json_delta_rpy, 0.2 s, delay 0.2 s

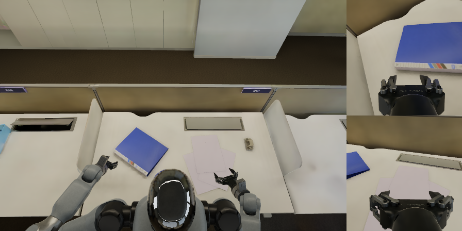R 302 -332 281, 78 23 -58, 27 -96 -1, 102. L 402 375 221, 61 -11 -79, -44 -87 -22, 64. Camera -123 13 1502, 57 -3 -82, -2 -100 3

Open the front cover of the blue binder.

{"left": {"position": {"x": 9.0, "y": 2.7, "z": -4.0}, "rotation": {"roll": 1.6, "pitch": 1.0, "yaw": -0.9}, "grip": 0.52}}
